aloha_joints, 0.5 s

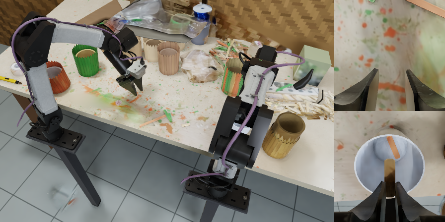R joints -5 73 58 -51 0 0, 260 -331 140, 40 -3 -92, -9 -100 -1, 10. L joints -27 98 65 -45 44 79, 258 77 91, -18 -69 -70, -94 32 -7, 28. Camera -362 -270 852, 58 21 -79, 34 -94 0
[-0.465, 1.717, 1.132, -0.779, 0.774, 1.381, 0.32, -0.090, 1.278, 1.012, -0.893, -0.005, 0.008, 0.11]

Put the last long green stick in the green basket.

[-0.569, 2.104, 1.504, -1.009, 0.939, 1.724, 0.33, -0.090, 1.278, 1.012, -0.893, -0.005, 0.008, 0.00]
